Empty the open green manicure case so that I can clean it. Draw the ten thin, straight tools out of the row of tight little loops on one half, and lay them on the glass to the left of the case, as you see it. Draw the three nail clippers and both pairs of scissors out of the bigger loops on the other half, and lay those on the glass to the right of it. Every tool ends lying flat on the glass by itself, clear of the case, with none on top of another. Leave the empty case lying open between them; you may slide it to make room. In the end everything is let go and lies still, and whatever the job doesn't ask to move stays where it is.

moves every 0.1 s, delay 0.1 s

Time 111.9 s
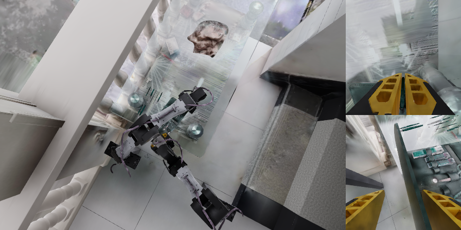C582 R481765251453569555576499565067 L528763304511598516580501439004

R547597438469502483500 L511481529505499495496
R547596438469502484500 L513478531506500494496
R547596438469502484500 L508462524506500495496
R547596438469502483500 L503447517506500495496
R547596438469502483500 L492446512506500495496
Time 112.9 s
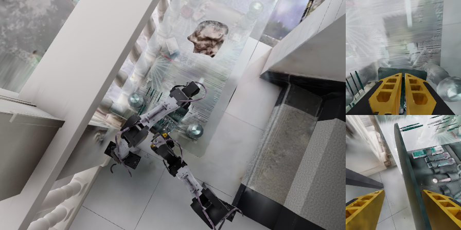C582 R481765251453569555576499565067 L518753308511598518583501444004

R547596438469502484500 L422475491501496497496
R548596438469502483500 L424477490501497497496
R547596438469502483500 L426478490501497497496
R547596438469502484500 L427479490501498497496
R547596438469502484500 L440485492501499496496
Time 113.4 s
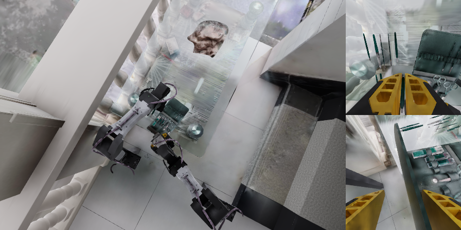C582 R481765251453569555576499565067 L480749303505599516589503454004

R547596438469502483500 L453492493502501497496
R547597438469502483500 L474509495502503497496
R547596438469502484500 L488521498502504496496
R547596438469502484500 L496522499502503496496
R547596438469502484500 L498519499501503497496
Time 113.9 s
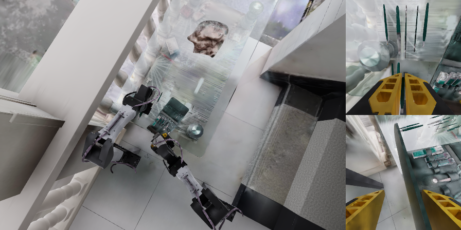C582 R481765251453569555576499565067 L464755300506598517590502456004

R547597438469502483500 L499517500500502498496
R547596438469502483500 L499516500
R547596438469502484500 L499513499
R547596438469502484500 L498510498499501498496
R547596438469502483500 L499504499
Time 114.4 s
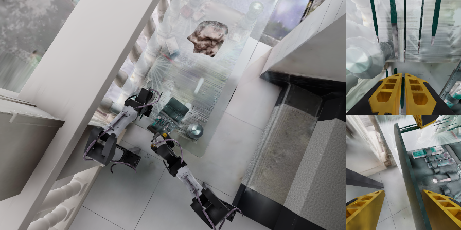C582 R481765251453569555576499565067 L463764299506598516590502456004

R547597438469502483500
R547596438469502484500
R547596438469502484500
R547596438469502483500
R547596438469502483500
R547596438469502484500
R547596438469502484500
R547596438469502483500 L499501501499501498514
R547596438469502483500 L499501501499501498507
R547596438469502484500
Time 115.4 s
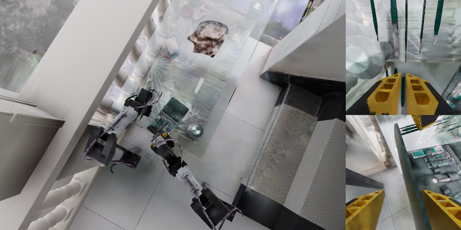C582 R481765251453569555576499565067 L463764299505598516590502456007

R547596438469502484500 L501501499499502498500
R548596438469502483500
R547596438469502483500
R547596438469502484500
R547596438469502484500 L500492499
R547597438469502483500 L499483499
R547597438469502483500 L498462499501501498500
R547596438469502484500 L499441502503501497500
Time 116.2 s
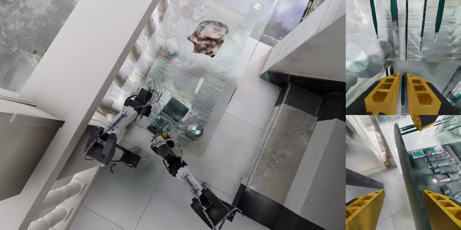C582 R481765251453569555576499565067 L462764296504599513590502456011

R547596438469502484500 L512433514508502494500
R547596438469502483500 L523437520511503493500
R547596438469502483500 L541458515507505495500
R547596438469502484500 L558472509503507496500
R547596438469502484500 L573482509501507497500
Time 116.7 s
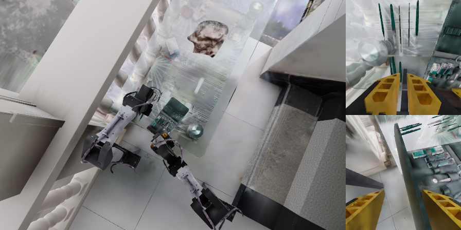C582 R481765251453569555576499565067 L465749297505599513588502453011

R548596438469502483500 L577488509500506498500
R547597438469502483500 L579488508500505498500
R547596438469502484500 L580486509501504498500
R547596438469502484500 L571487510501503498500
R547596438469502483500 L562490509501503498500
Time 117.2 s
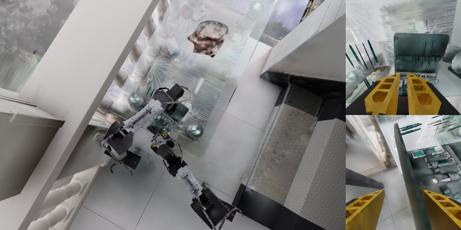C582 R481765251453569555576499565067 L501749299505600508580501440011

R548596438469502483500 L540502508502501497500
R547596438469502483500 L525513507502500497500
R547596438469502484500 L512516506502499497500
R547596438469502484500 L506517504
R547596438469502483500 L501513500
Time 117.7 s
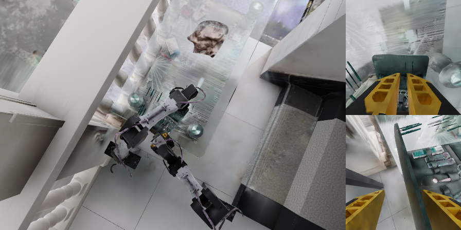C582 R481765251453569555576499565067 L514755301506600508579500439011

R548597438469502483500 L500510499
R547596438469502484500 L501503500
R547596438469502483500 L501499501
R548596438469502483500 L502496501
R547596438469502484500 L502496501
